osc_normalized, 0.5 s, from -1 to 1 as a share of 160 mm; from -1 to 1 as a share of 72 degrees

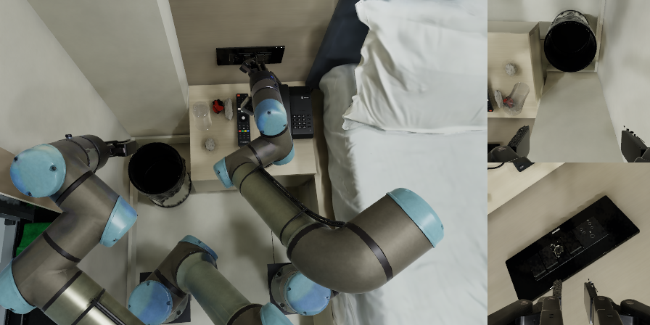R 665 -121 280, 85 1 -53, 29 83 47, 24. L 375 265 414, 46 -2 -89, 1 100 -2, 88. Camera 80 -6 1194, 29 -5 -96, -6 -100 4

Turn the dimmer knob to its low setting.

[0.075, 0.004, -0.124, 0.227, -0.093, -0.120, 0.46, 0.000, 0.000, 0.000, 0.000, 0.000, 0.000, -1.00]
